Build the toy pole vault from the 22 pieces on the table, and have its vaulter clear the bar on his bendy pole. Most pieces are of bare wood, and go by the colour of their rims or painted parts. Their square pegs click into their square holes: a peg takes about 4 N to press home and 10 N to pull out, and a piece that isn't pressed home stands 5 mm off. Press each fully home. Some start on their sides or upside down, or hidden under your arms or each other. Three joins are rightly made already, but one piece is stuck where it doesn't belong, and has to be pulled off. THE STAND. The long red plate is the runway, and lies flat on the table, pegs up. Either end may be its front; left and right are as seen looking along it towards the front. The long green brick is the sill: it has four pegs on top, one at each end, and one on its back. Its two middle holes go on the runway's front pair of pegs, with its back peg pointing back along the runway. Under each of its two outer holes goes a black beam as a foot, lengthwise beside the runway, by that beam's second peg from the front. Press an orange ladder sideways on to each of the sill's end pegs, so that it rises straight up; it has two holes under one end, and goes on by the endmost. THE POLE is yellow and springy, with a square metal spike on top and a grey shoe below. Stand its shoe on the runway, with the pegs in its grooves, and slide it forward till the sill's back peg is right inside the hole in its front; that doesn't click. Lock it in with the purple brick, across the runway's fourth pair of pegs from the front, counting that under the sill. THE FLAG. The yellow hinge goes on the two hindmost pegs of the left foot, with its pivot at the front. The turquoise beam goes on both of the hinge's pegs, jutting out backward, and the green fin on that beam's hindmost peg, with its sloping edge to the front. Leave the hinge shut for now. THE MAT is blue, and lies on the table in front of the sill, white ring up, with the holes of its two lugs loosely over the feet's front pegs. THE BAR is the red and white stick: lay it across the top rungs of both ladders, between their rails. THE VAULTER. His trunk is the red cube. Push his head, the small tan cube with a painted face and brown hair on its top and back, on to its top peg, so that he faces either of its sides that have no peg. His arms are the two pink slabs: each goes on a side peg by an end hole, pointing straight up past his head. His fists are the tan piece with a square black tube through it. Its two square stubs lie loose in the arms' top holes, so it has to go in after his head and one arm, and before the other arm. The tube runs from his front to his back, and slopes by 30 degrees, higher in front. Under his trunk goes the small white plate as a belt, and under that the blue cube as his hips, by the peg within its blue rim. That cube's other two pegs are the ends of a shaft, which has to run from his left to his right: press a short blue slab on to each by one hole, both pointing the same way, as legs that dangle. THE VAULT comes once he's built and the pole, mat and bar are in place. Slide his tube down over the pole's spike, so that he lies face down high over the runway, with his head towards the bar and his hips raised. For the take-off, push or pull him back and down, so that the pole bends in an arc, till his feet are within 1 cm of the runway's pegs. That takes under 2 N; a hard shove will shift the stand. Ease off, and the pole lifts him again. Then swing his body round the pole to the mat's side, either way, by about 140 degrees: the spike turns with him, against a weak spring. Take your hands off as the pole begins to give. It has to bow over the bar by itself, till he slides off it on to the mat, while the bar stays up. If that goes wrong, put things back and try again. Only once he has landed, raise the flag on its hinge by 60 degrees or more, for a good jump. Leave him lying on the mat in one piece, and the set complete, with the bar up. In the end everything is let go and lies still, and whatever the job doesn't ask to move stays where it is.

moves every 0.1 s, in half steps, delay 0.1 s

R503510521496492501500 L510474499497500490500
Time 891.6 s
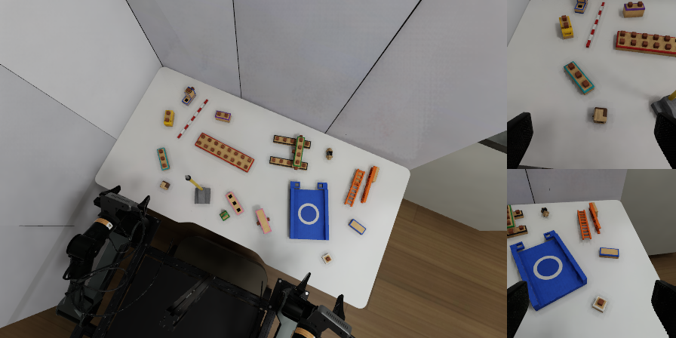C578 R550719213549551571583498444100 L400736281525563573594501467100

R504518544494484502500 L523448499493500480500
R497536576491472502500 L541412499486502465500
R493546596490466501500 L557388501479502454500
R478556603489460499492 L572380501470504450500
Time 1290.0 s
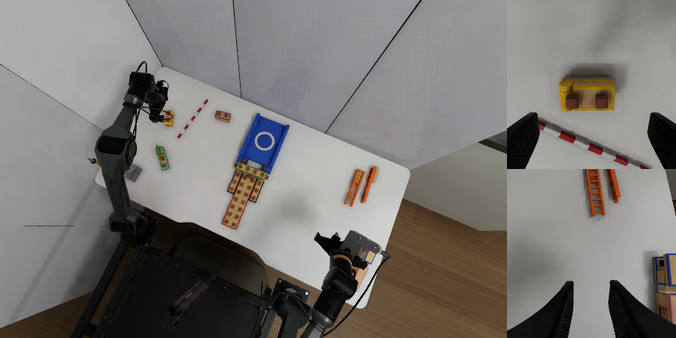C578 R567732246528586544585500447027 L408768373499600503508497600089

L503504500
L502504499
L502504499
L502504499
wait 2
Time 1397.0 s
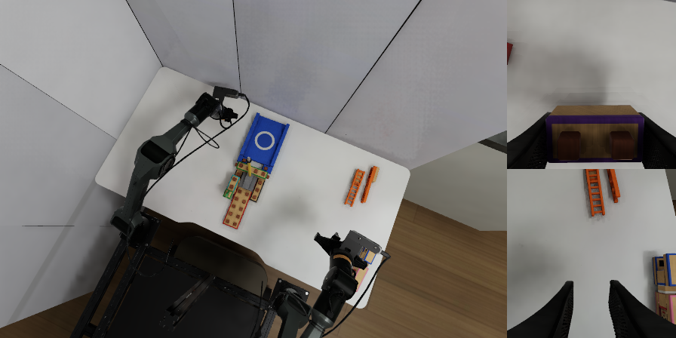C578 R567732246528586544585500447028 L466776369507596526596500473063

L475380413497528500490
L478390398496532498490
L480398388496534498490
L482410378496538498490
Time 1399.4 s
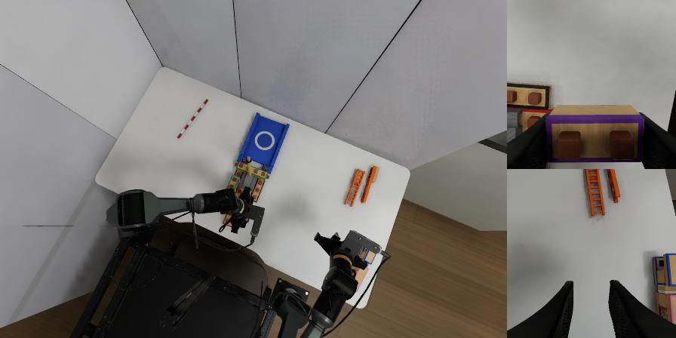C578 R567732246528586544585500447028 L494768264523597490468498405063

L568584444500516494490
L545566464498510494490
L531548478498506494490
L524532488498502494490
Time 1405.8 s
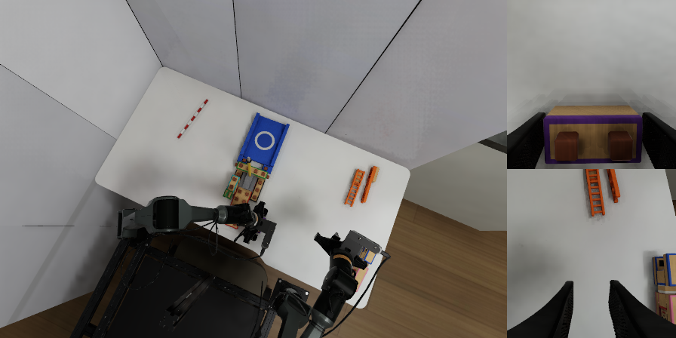C578 R567732246528586544585500447028 L504787255525596488460499409076

L475424511
L463410519
L456400525501496504500
R484506522495496510500 L446388541500490503500
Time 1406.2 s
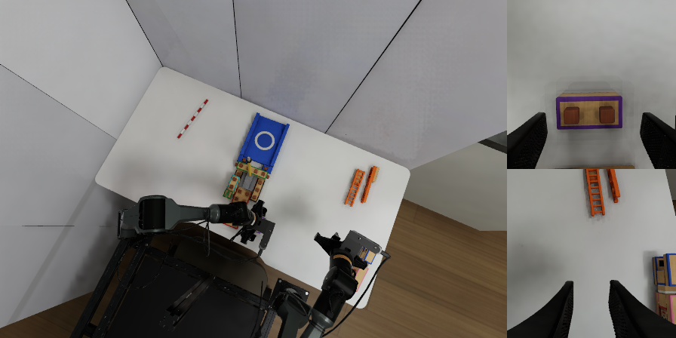C578 R567732246528586544585500447028 L502773255526596487458499409076

R467512542490494519500 L439382552501486502500
R438520566482490531500 L433386566503480500500
R419532580474488538500 L426392574503476500500
R402540582469488537507 L419402580503470500500
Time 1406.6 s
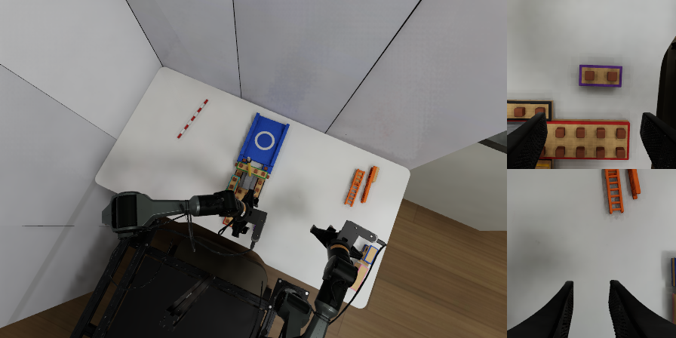C578 R561734254517590540587506450028 L495753263529595489465500406076

R392546580465490536507 L414410587503466500500
R384548568465490530511 L408420590502460499500
R381552558464492526508 L402426592502456499500
R378558545462492520512 L395436593503452497500
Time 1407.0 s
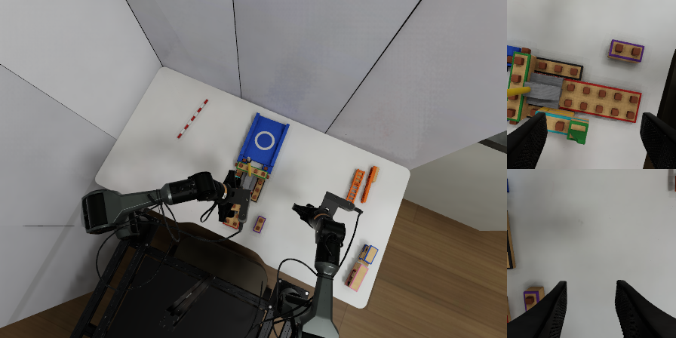C578 R544741267498597523588513455040 L483738277534594496483502401076

R377560535462492517509 L392442593503450497500
R377566519461492513511 L387454592502446496500
R376572506460494508508 L383460590503442495500
R383582487459494504500 L376470586503438495500
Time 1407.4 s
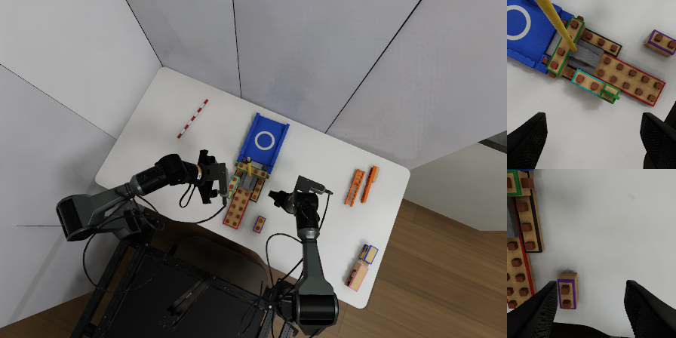C578 R524751274489599503590511458055 L468727292538592508511504401076

R393588474457494500500 L372478581502436493500
R424586457462494499500 L365488574502432493500
R450580448468496496500 L363496568503430492500
R475550461480498499500 L362506561505428490500
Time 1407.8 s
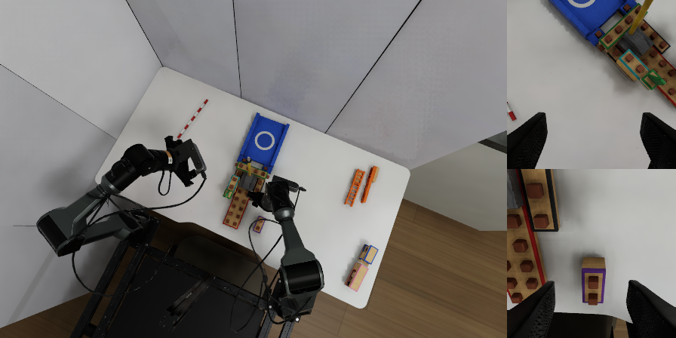C578 R508766271489598482592503460057 L448723306536590523546504411076

R489528475489500499500 L362512558506426489500
R495512488 L360522549506424489500
R496508493 L359528542506424489500
R495506491 L362540529508424491500
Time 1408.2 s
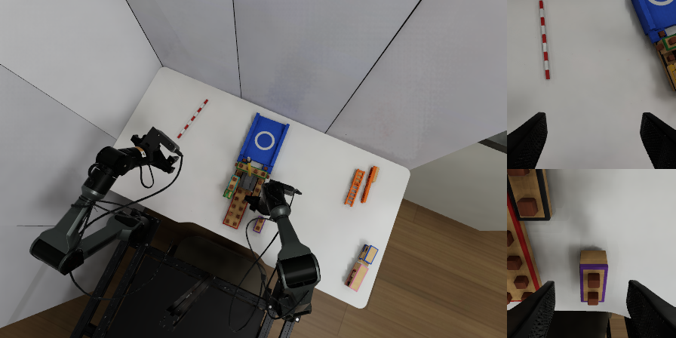C578 R506770268490597476592500460057 L426726315528588539578502438076

R495506491 L364548520509426489500
R495506491 L410534512506450492500
R495506491 L454516505505474496500
R495506491 L487502503503490497500
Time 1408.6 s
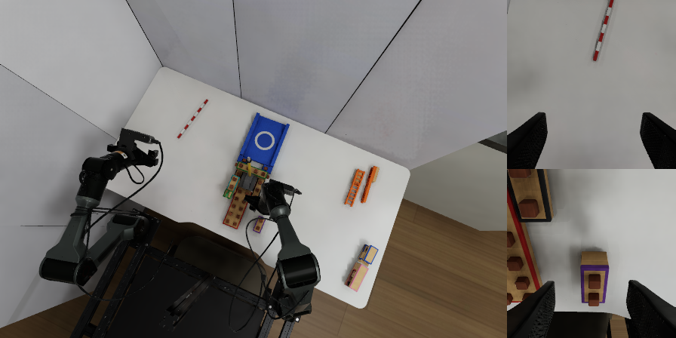C578 R506770268490597477592500460057 L408733318516586549595500469076

R496506493 L494498500503494497500
R499506496 L496500498
R500504497 L496500498
L496500498
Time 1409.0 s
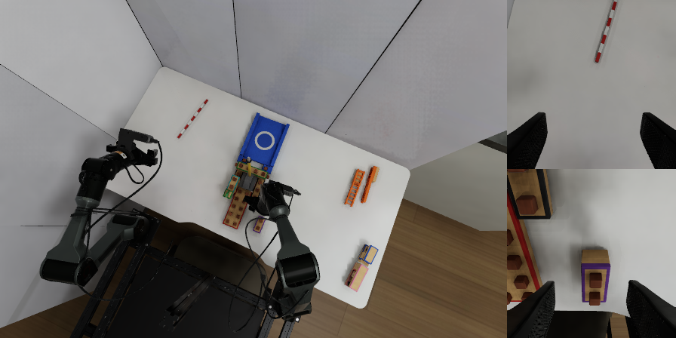C578 R506770267490596475592500460057 L407733319516585550595500470076

L496500498
L496500498
L496500498
L496500498
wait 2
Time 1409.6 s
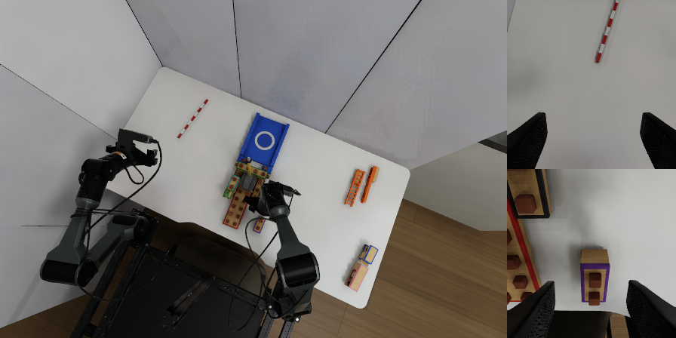C578 R506771267490596475592499460057 L407733318516585551596500471076

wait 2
R499520493
R500536487
R501538486497500500500
R498534489
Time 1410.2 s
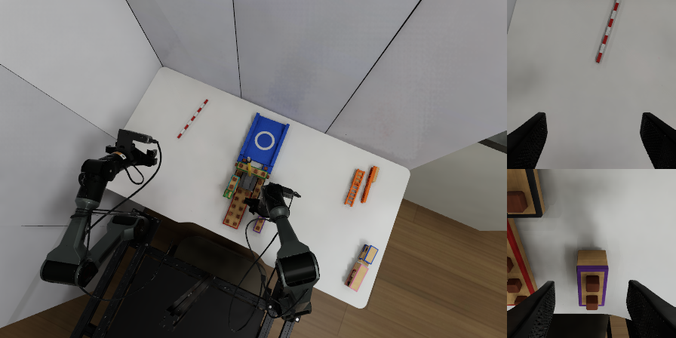C578 R506774265490596474591499460057 L407733318516585551596499471076

R498528491
R496526493
R498522494
R497516497
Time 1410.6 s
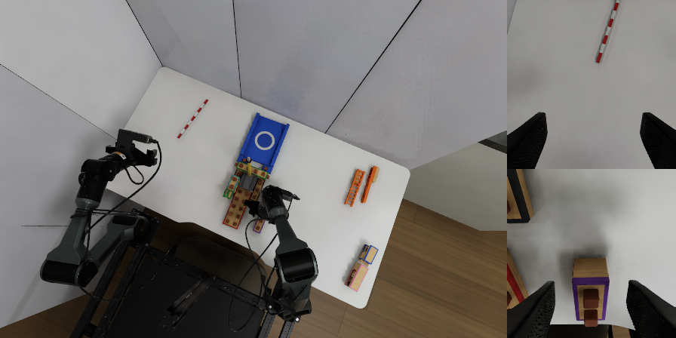C578 R506779264490596474591498459057 L407733318516585551596499471076

R497514497
R497514497
R496516495
R496518495
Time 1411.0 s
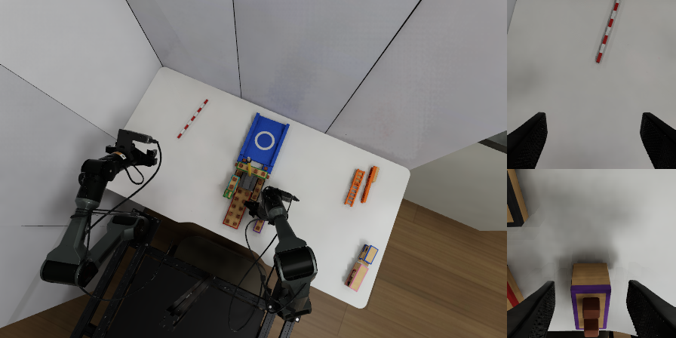C578 R506781263490596474591498459057 L407733318516585551596499471076

R497512497
R499506498
hold
R500500500501498502460
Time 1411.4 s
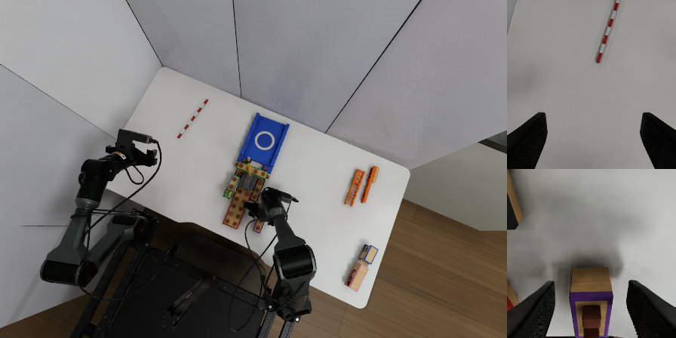C578 R505783262490596474591498459057 L407733318516585551596499471076

R499500498500498500460
R500500500500498500460
R500498500500500500470
R500498500500500500470
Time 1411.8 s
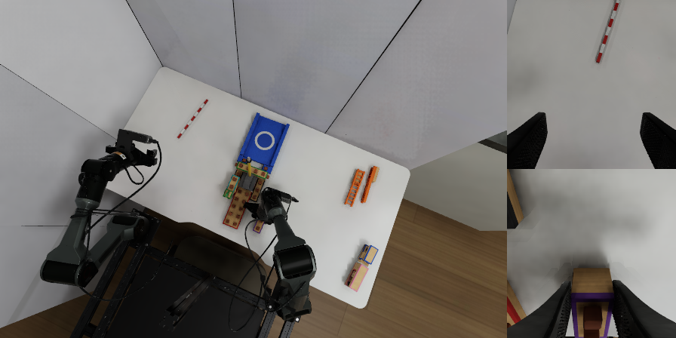C578 R505783262490596474591499459031 L407733318516585551596499471076

R500498500500500500470
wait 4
R500482500
R500466500
R496450495500510500490
R492438497500520500490
R483436499500544500490
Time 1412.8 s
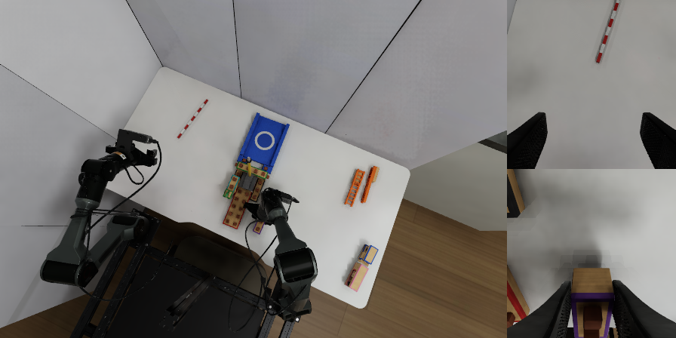C578 R505780262489596474590498457031 L407733318516585551596499471076

R473438499499564498490
R470444505499580498490
R470450508497588500490
R476456515497590500490
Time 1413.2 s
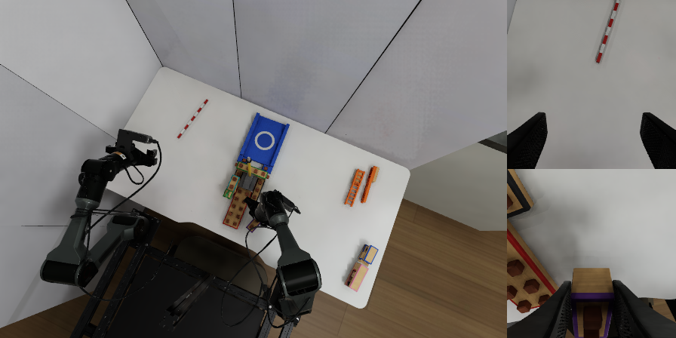C578 R502771263482596479570497428031 L407733318516585551596499471076

R480462520497590500490
R484466530500590500490
R486468541503590500490
R487474556506592500490
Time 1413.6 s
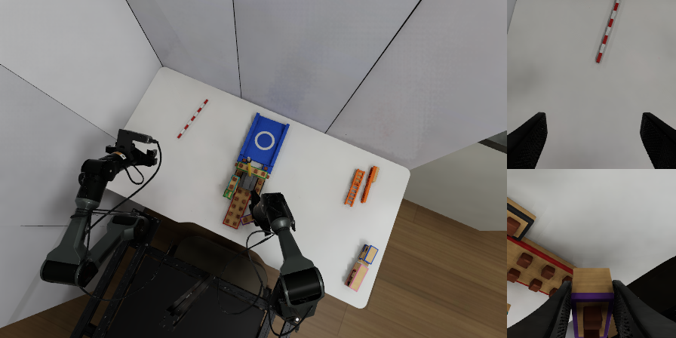C578 R499766266475596487526494404031 L407733318516585551596499471076

R489476567507592502490
R488490581510582502490
R488504590511572504490
R489520573507546502490
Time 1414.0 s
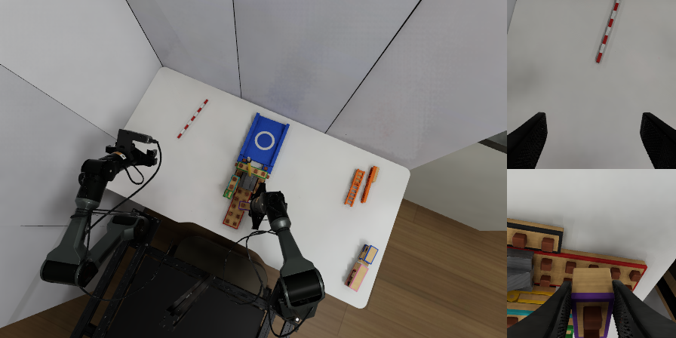C578 R499764276473596503477496403031 L407733318516585551596499471076

R489530552506524500490
R490530535504508499490
R491528529
R494516524
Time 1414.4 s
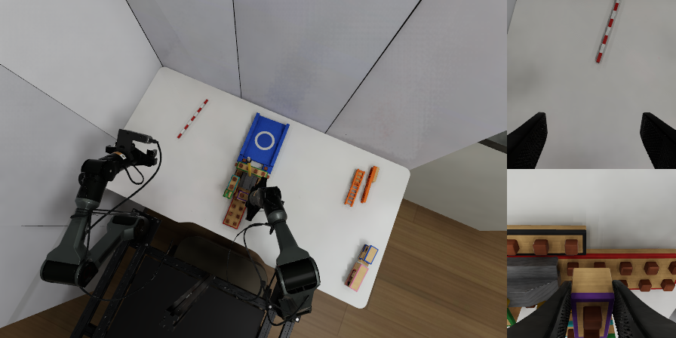C578 R497770283473596507463497407031 L407733318516585551596499471076

R496504520
R496496514
R498494513
R499496511
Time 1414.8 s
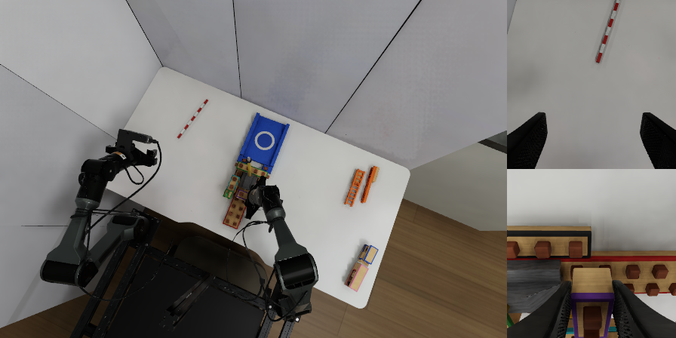C578 R497772284474596508463497407031 L407733318516585551596499471076

R499496511
R499496511
R499496511
R499496511
R498496510
R499496508
R499498508
R499498508
R499498508
R499496508
R500496506
R500498506
R501498507
R501498507
R500498506
R500498506
R500498506
R500498506
R500498506
R500498506
R498502507
R497508508
R496512511
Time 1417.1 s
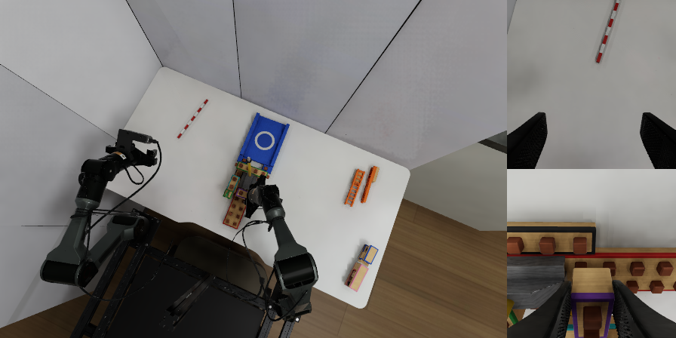C578 R496772286473596509463498407031 L407733318516585551596499471076

R495514512503500500490
R496508511
R495508510
R494508511
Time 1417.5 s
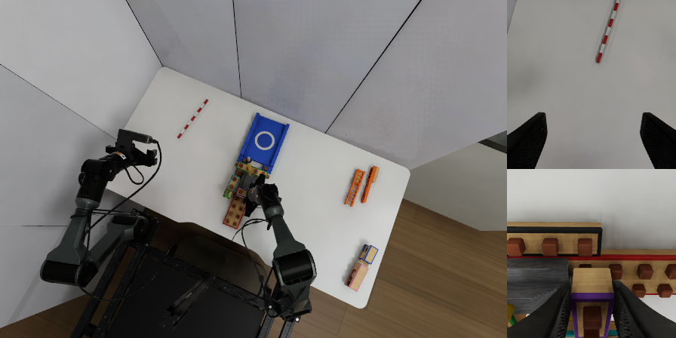C578 R496774287474596510462499407031 L407733318516585551596499471076

R495506510
R497502505
hold
hold
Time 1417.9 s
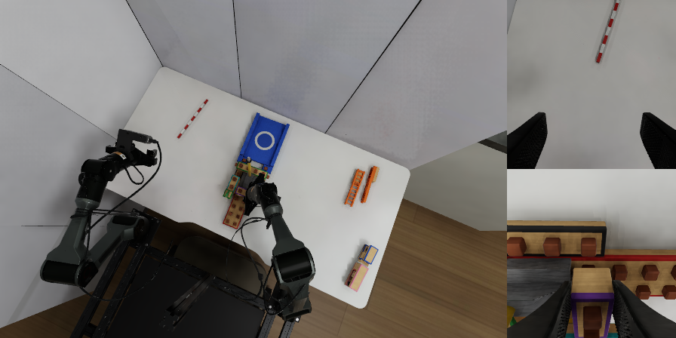C578 R495775288474596510462500407031 L407733318516585551596499471076

hold
R498502504
R497506505
R495508507
R495508507
R495504504
hold
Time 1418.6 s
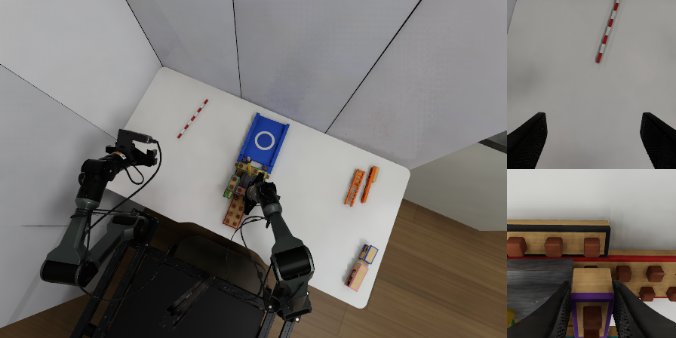C578 R495776289474596510462500407031 L407733318516585551596499471076

hold
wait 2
R498502501498500501490
R498504501
R500508500
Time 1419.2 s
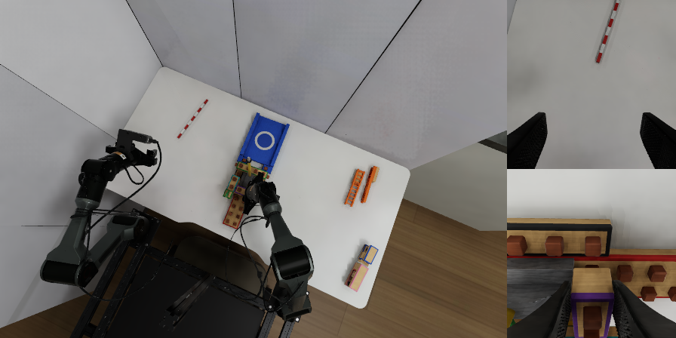C578 R494776289474596510462500407031 L407733318516585551596499471076

R500508500
R500510500
R502510499
R502510499
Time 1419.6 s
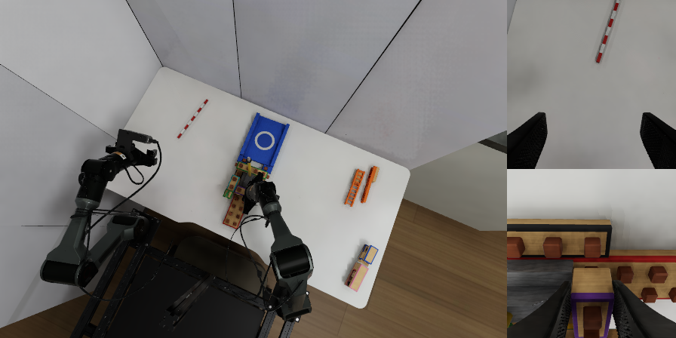C578 R494777289473596510462499407031 L407733318516585551596499471076

R500510500
R500510500
R502510499
R500510500
R502510499
R502510499
R500510500
R500510500
R502510499
R500510500
R500510500
R503510500
R502510499
R500510500
R502512499
R502514499
R502516499
R502518499
R502514499
R503508497
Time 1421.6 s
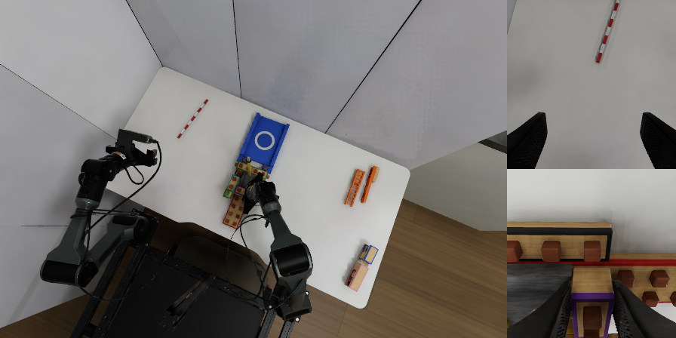C578 R494778289473596509462499407031 L407733318516585551596499471076

R504510499
R502510499
R502508499
R504508499
R504508499
R502510499
R502508499
R505524485493500498490
R509538471486498493490
R516556457481498493490
R519572442474496491490
R520572441474496491490
R520568441474496491490
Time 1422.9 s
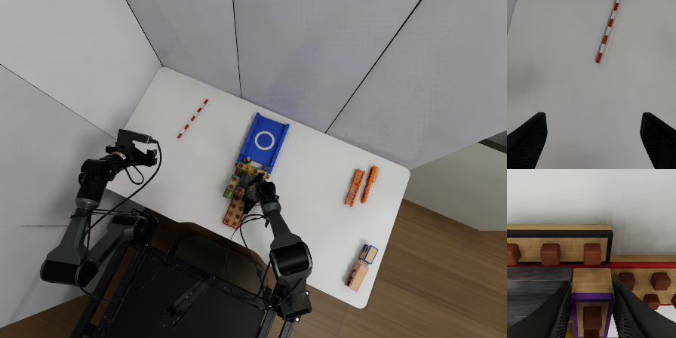C578 R494779289473596509462498407031 L407733318516585551596499471076

R520566443475496490490
R520566443477496491490
R511544464485498495490
R504522486493500498490
R502510496497500500490
R498500504501502502490
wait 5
R507526481492498497490
R514548461483496493490
R514550459481498493490
R520568441474496491490
R526588420465494487490
R527590418465494487490
R527590418465494487490
R529590414464494486490
R530586416464494486490
R529586417465494487490
R518556447478496493490
R507526478492498497490
R503510495497500500490
R497496508504502502490
hold
hold
R500504500
R500506500
R500506500
R500506500
R500506500
R500506500
R500504500
R500502500
R500502500500500500514
R500502500500500500509
R500504500500500500506
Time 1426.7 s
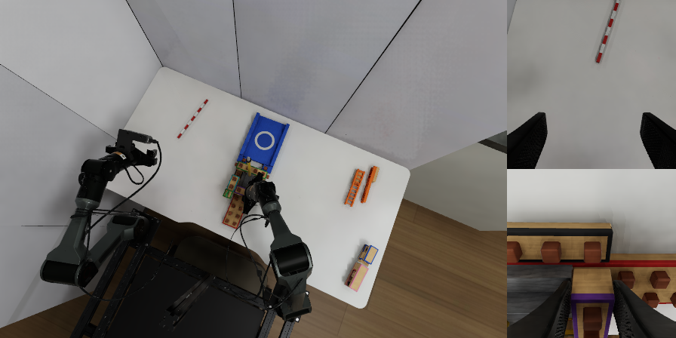C578 R494778290473596510462499407037 L407733318516585551596499471076

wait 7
R503490497
R506482498
R507470496
R510458497
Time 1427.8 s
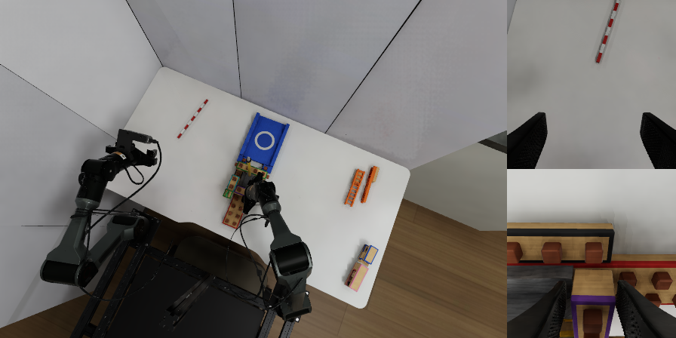C578 R494779290473596510462499407040 L407733318516585551596499471076

R512454495
R513456494
R506462498502500506480
R500464503506502513480
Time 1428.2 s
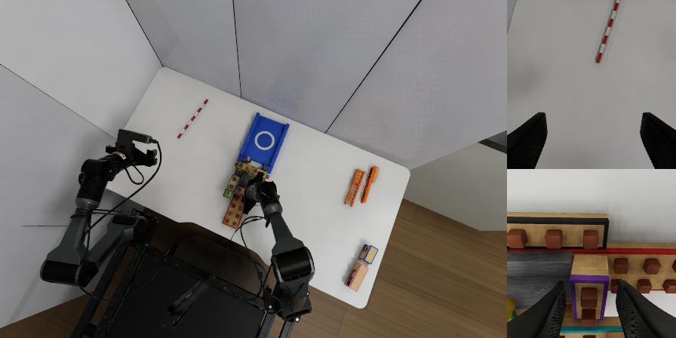C578 R494773289472595510463499407034 L407733318516585551596499471076

R493470504508502519480
R487474503510500523488
R487484503511500525486
R487488506512500524492
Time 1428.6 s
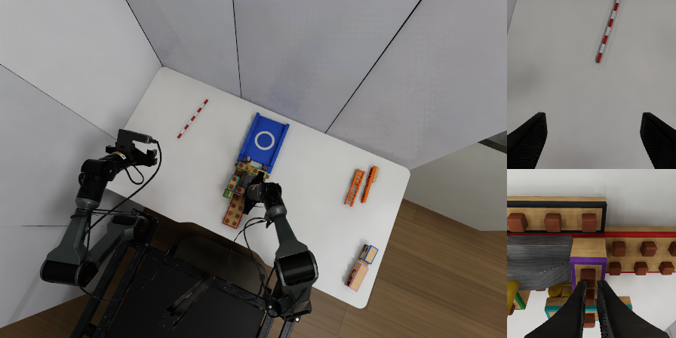C578 R492770290463592513462498407004 L407733318516585551596499471076

R493490504509500516500
R494494505509502513500
R494496505510502515500
R494498505509500513500
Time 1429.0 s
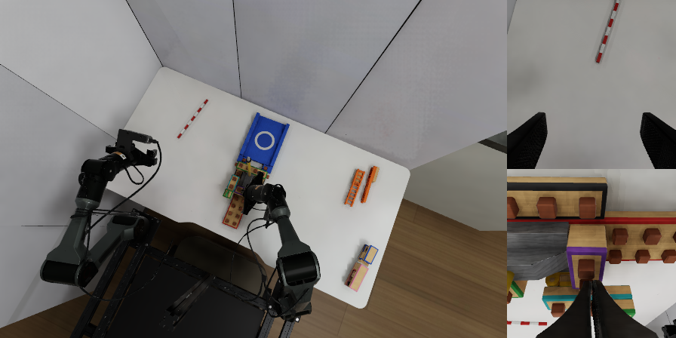C578 R490770290453587517462498407000 L407733318516585551596499471076

R498496504506500510500
R503496500
R506498498
R506500498
